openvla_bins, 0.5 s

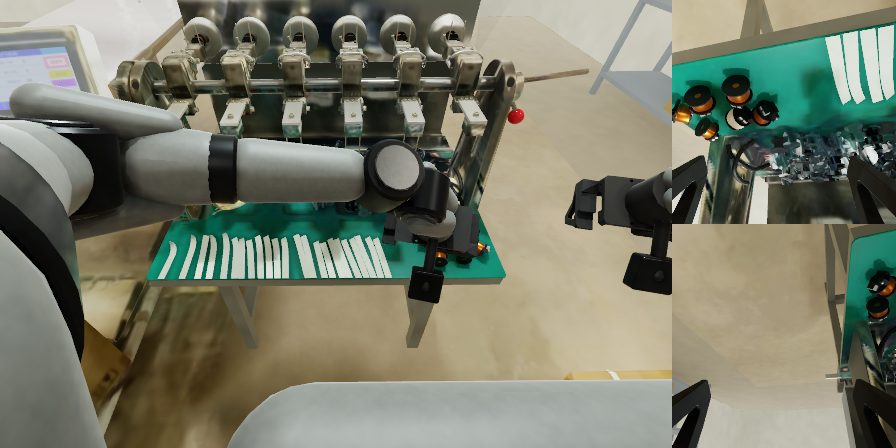R 403 -2 500, 13 25 96, -97 -15 17, 89. L 149 23 557, 12 26 96, -97 -16 16, 89. Base. Camera 534, -1 -70 -71

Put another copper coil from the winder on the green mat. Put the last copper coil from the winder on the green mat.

128 128 128 128 128 128 255 110 125 114 128 128 128 254 128 128 128
